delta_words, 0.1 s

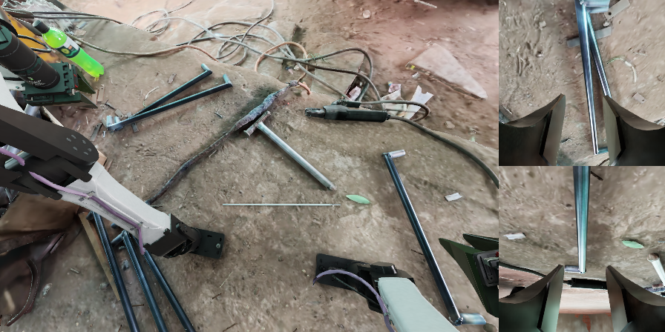R 384 433 -45, -5 98 20, -99 -1 -17, 46. L -491 356 327, -34 94 11, -22 -19 96, 41. Camera 551, -11 95 30, 99 11 0

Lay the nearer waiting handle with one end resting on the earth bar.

R right 0 close 1 L right 34 down 29 away 18 tipnear 1 tipright 6 open 1
